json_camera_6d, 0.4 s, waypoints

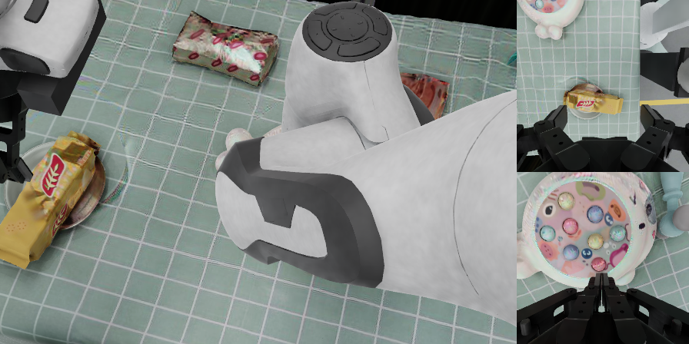R 66 30 795, -1 43 90, 78 57 -26, 1. L -202 -38 600, 0 44 90, -26 87 -43, 85. Camera 842, 0 -43 -90
{"right": {"position": [0.066, 0.030, 0.795], "rotation": [0.631, -0.699, 0.336, 0.775, 0.573, -0.264], "gripper": 0.001}, "left": {"position": [-0.202, -0.038, 0.600], "rotation": [0.967, 0.230, -0.114, -0.256, 0.868, -0.426], "gripper": 0.085}}

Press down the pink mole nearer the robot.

{"right": {"position": [0.064, 0.036, 0.834], "rotation": [0.638, -0.694, 0.334, 0.770, 0.576, -0.273], "gripper": 0.000}, "left": {"position": [-0.202, -0.038, 0.600], "rotation": [0.967, 0.230, -0.114, -0.256, 0.868, -0.426], "gripper": 0.085}}
